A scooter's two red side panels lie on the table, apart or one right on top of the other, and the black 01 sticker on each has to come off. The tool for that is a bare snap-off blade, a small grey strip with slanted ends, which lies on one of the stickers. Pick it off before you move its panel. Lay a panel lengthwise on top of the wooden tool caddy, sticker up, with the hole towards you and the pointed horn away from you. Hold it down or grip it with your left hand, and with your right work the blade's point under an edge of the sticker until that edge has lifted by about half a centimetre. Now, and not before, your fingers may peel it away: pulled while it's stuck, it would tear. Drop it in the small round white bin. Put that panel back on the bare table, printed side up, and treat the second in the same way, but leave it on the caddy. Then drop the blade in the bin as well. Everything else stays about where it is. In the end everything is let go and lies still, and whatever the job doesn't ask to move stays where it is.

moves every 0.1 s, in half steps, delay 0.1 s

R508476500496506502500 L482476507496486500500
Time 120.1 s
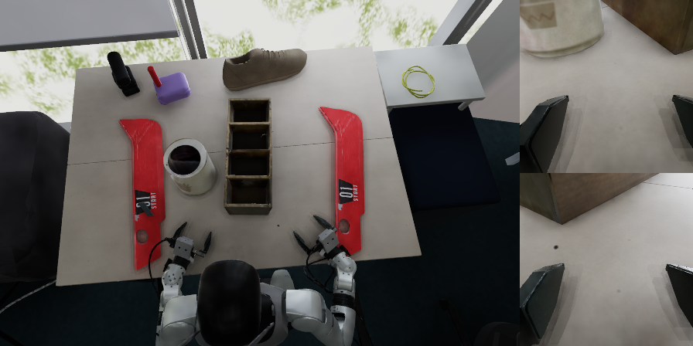C570 R534759304438524575578505563082e551733226 L449758301532529590593508465082e438736215

R516454499492512503500 L463452514492470502500
R526434502492516505500 L449440517488460501500
R530434504492518505500 L445446517488458501500
R544446503488524507500 L439462518486452501490
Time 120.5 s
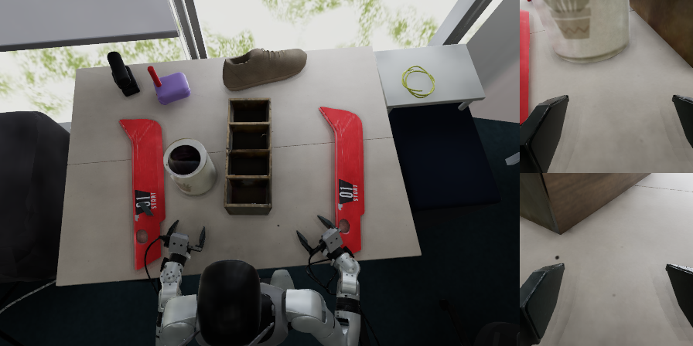C570 R537752303442527577581508558082e553730223 L443751304516533593598508481082e439737217

R556460501484528507500 L435476518484448503490
R576480501481534509489 L429494518480444503483
R588494501479538509489 L423506515478442503487
R600506498477540511487 L421514515478440503481
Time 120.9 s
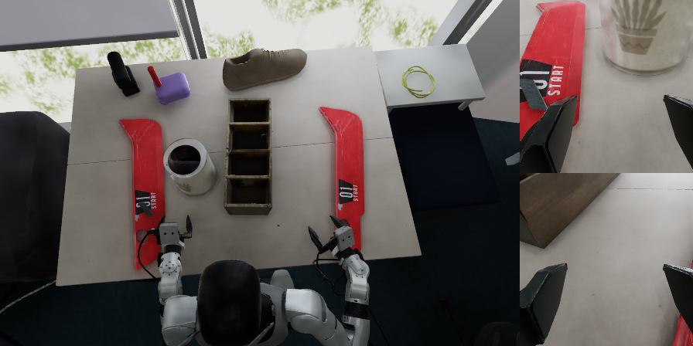C570 R546747304455533583589516542075e556725221 L431745309486540591599508511065e441742229

R606514497475542510492 L419520513476438503487
R610518497475544510488 L415524511474436504481
R610518497475544510492 L417522513476438505486
R600516496477538509491 L425522509478444505484
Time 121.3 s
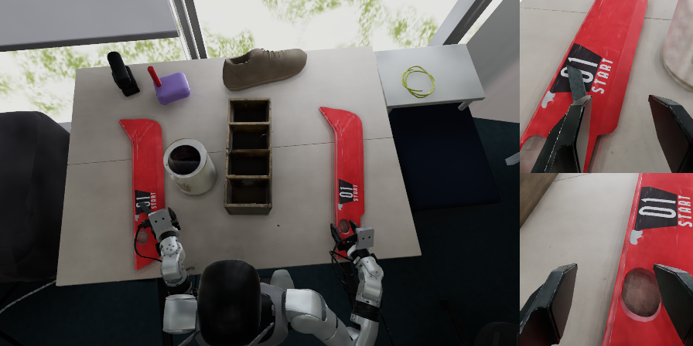C570 R564750303473544585595526516059e559723222 L418747313456549575589512544041e445745247

R589514493480534507494 L435518510480452503490
R556506495488522503500 L462510506488470503495
R530500496496512502500 L482506501492486502500
R512494499
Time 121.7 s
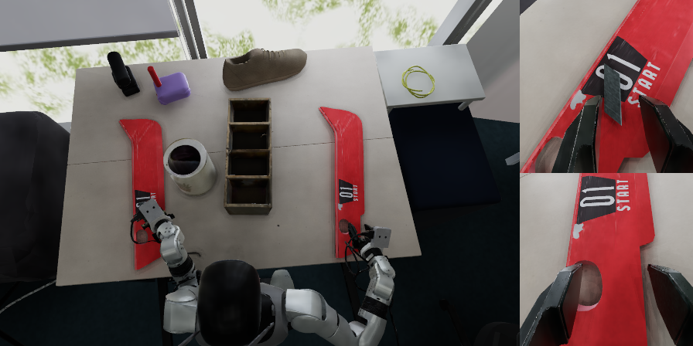C570 R575753302485553583595530498052e561721225 L409750314438555557575518564029e448743257

R510492501 L500494506
R508492500 L502494506
R508492500 L503492508
R506494502 L502494504
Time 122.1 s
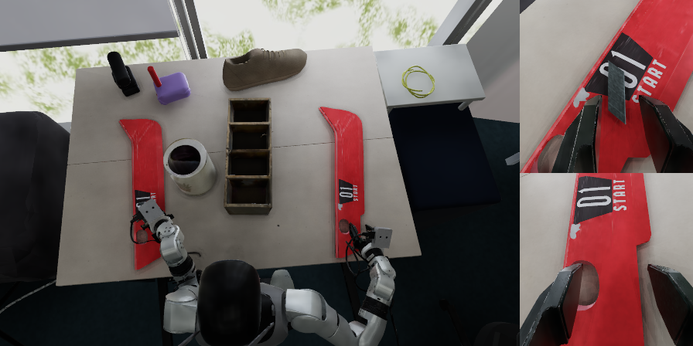C570 R576753302486553584595530497052e561721225 L408750314438555555574519565029e448743258

R504496500 L502496504e490500499
hold
L506502504
L502504500
